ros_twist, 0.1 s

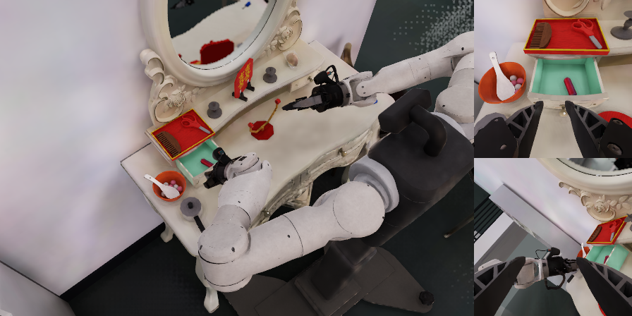R 358 6 410, 32 94 9, 59 -12 -80, 74. L 423 274 236, 67 6 -74, 4 -100 -4, 33. Camera -124 614 1357, 41 -33 -85, -63 -77 0

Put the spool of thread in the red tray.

right_twist: {linear: {x: 0.000, y: 0.000, z: 0.000}, angular: {x: 0.00, y: 0.00, z: 0.00}}
right_gripper: {position: 0.075}
left_twist: {linear: {x: 0.114, y: 0.106, z: 0.005}, angular: {x: 0.25, y: 0.36, z: 0.44}}
left_gripper: {position: 0.034}
